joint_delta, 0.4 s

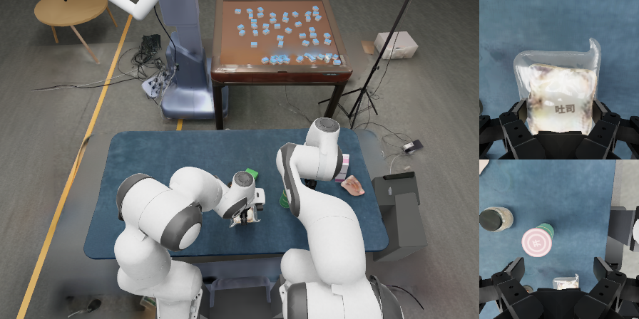R joints -17 -39 15 -150 10 112 35, 345 -253 324, 0 0 -100, -100 -1 0, 85. L joints -9 5 -29 -155 8 159 -4, 313 -15 75, 1 0 -100, -100 -5 -1, 75. Camera -159 11 1263, 54 -1 -84, -2 -100 0

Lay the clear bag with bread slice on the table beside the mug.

R500500500500500500500501 L519446489477424475577501
